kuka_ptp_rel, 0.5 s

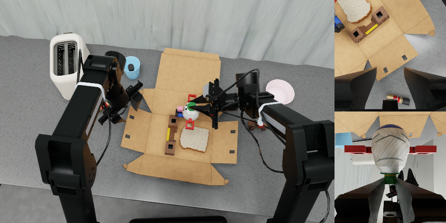R joints 6 117 73 -12 -65 -55, 413 -48 191, 11 93 -36, -99 13 3, 18. L joints -9 118 102 -76 12 -53, 378 160 199, -9 -20 -97, -71 70 -8, 46. Camera 60 52 956, 40 -2 -92, -2 -100 1

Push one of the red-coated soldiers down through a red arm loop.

R: PTP_REL {A1 9.58, A2 3.17, A3 -15.98, A4 31.06, A5 6.64, A6 13.70}
R: GRIP(0.0)
L: PTP_REL {A1 16.59, A2 3.51, A3 -2.18, A4 10.15, A5 7.15, A6 -24.23}
L: GRIP(45.9)
